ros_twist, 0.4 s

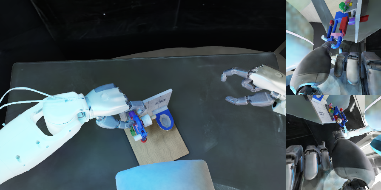R 424 -214 340, 4 78 -63, -97 -13 -22, 46, tips -47 -68 201, -42 -121 200, -20 -77 98, -1 -80 91, 17 -86 81. L 367 61 304, -13 -50 -86, 72 -64 27, 25, tips -45 81 195, -44 113 195, -20 75 101, 1 78 94, 18 84 83. Camera 176 51 1037, 33 -2 -94, -6 -100 0

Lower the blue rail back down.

right_twist: {linear: {x: 0.000, y: 0.000, z: 0.000}, angular: {x: 0.00, y: 0.00, z: 0.00}}
right_gripper: {position: 0.048}
right_thumb: {thumb_x: 0.000, thumb_y: 0.000, thumb_z: 0.000}
right_index: {index_x: 0.000, index_y: 0.000, index_z: 0.000}
right_middle: {middle_x: 0.000, middle_y: 0.000, middle_z: 0.000}
right_ring: {ring_x: 0.000, ring_y: 0.000, ring_z: 0.000}
right_little: {little_x: 0.000, little_y: 0.000, little_z: 0.000}
left_twist: {linear: {x: -0.001, y: -0.006, z: -0.009}, angular: {x: 0.00, y: 0.00, z: 0.00}}
left_gripper: {position: 0.000}
left_thumb: {thumb_x: 0.010, thumb_y: 0.016, thumb_z: -0.009}
left_index: {index_x: 0.006, index_y: -0.016, index_z: -0.008}
left_middle: {middle_x: 0.000, middle_y: 0.000, middle_z: 0.000}
left_ring: {ring_x: 0.000, ring_y: 0.000, ring_z: 0.000}
left_little: {little_x: 0.000, little_y: 0.000, little_z: 0.000}
